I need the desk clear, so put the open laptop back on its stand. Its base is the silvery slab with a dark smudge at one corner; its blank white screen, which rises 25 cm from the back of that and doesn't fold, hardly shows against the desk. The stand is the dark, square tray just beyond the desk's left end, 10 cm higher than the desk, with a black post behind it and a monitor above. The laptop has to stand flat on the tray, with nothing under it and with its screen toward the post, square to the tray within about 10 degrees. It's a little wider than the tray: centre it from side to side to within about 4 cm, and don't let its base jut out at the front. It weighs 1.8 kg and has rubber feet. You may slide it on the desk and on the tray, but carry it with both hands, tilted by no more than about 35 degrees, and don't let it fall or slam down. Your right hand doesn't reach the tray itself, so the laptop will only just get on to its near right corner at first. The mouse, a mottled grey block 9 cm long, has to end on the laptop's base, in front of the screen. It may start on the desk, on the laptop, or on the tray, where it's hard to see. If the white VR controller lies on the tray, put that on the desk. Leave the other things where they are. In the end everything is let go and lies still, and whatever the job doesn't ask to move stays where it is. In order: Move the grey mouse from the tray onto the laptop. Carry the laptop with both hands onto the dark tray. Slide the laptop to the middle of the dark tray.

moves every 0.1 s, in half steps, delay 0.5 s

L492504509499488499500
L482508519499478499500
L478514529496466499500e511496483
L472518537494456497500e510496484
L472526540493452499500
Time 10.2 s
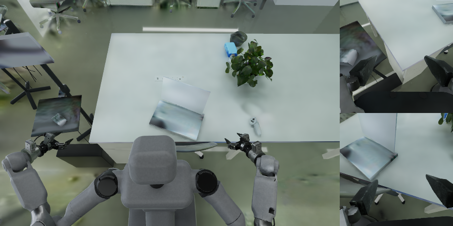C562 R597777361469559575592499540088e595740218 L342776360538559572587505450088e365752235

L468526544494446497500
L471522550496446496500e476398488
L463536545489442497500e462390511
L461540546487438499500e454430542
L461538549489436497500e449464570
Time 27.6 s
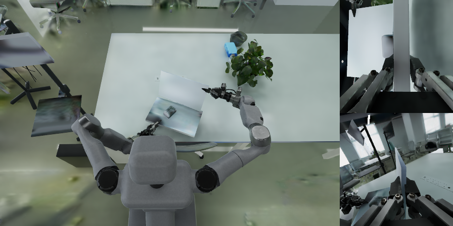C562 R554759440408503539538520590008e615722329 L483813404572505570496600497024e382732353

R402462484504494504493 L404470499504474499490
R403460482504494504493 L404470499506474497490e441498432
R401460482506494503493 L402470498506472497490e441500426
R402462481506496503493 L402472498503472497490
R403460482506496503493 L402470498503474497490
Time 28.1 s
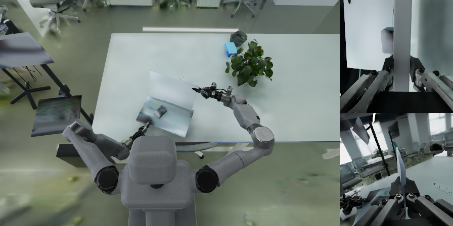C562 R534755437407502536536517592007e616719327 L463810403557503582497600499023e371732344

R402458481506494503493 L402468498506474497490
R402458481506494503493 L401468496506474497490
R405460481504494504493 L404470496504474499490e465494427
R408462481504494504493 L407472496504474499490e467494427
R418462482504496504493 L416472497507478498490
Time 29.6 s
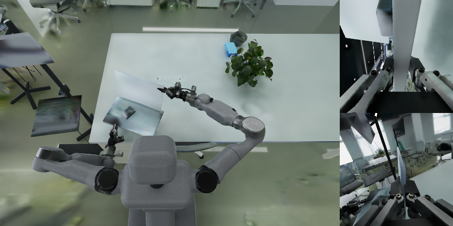C562 R481748431406502535535517592007e607716340 L406803398509503600498600497023e350729307

R497484494 L500492503
R497490494 L500496503
R499496496
R499498496
R497498497
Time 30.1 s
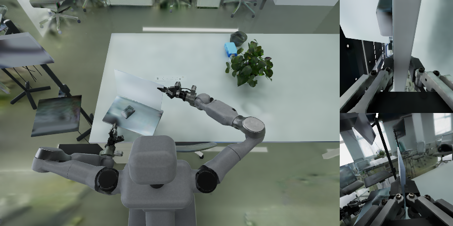C562 R481746431406501534534517593008e607716340 L406802398508501600497600499023e349728307

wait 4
R486500495 L487498496
R473500493 L473496493
R450502488500498503493 L447492485500498503490
R438506487500498506493 L432490482499498504490
R422508483499498507492 L415488479499496507490
R415508482497498506492 L408486478499496507490
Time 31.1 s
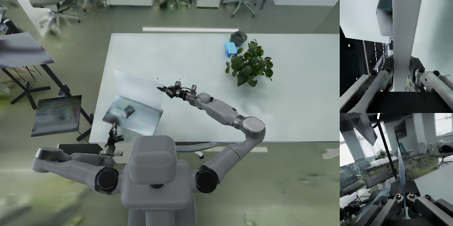C562 R480745431406500533533516593008e606716341 L405801398509500600498600500024e349728303

R406506479499498507492 L399484475499496507490
R405504478499498507492 L393480475500494506490
R403504476499498507492 L391476478502494507490e528502399
R402506478499498507492 L391478478500496508490
R402512478497498506493 L389482477500496508490
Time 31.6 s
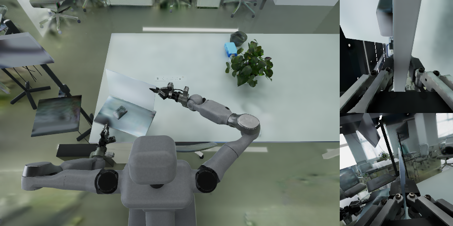C562 R465745428405497532531518593008e599717347 L388798394508502600494600499023e347725280

R402514478499496504493 L391484475500496508490
R402516478500498506493 L392484477500496508490
R402518478500498506493 L389486477499496510490
R399518475499498504493 L391488475499496507490
R398516474499496504493 L391488475500496508490
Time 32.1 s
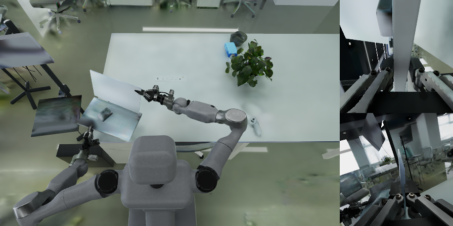C562 R441744423406491531529520594008e586721358 L362794387506502600489599498023e353728249

R398516474499496504493 L389488477500496508490
R396518475499498504493 L389488477500496508490
R396518475500498506493 L389488477500496508490
R396518475 L391488478500496508490
R408520478500498503493 L401492482499496507490
